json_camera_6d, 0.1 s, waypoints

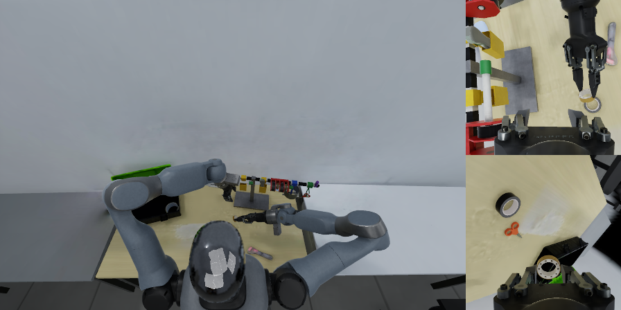R 25 365 1105, -85 21 48, -49 -2 -87, 35. L 4 225 1058, 26 54 80, -27 84 -48, 59. Camera 1242, -3 -68 -74
{"right": {"position": [0.025, 0.365, 1.105], "rotation": [0.172, 0.978, -0.117, -0.491, -0.018, -0.871], "gripper": 0.035}, "left": {"position": [0.004, 0.225, 1.058], "rotation": [0.926, 0.090, -0.368, -0.271, 0.836, -0.478], "gripper": 0.059}}

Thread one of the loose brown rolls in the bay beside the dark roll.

{"right": {"position": [0.027, 0.334, 1.105], "rotation": [-0.036, 0.980, -0.196, -0.471, -0.189, -0.861], "gripper": 0.000}, "left": {"position": [0.004, 0.225, 1.058], "rotation": [0.923, 0.083, -0.375, -0.269, 0.838, -0.475], "gripper": 0.059}}
